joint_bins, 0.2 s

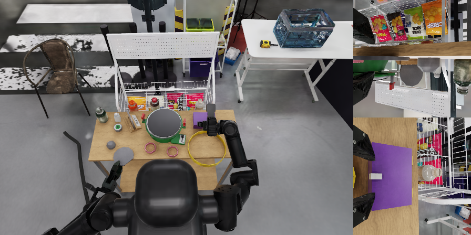R joints -33 -31 13 -98 -104 73 -75, 571 -239 193, 61 -1 -79, -1 -100 1, 58. L joints 51 54 -7 -112 127 -7 -39, 344 295 103, 94 -33 -1, 1 -1 100, 50. Camera -147 -31 1361, 54 -1 -84, -2 -100 1

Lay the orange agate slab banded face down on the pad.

128 128 128 128 128 128 128 153 129 128 129 128 128 128 128 137
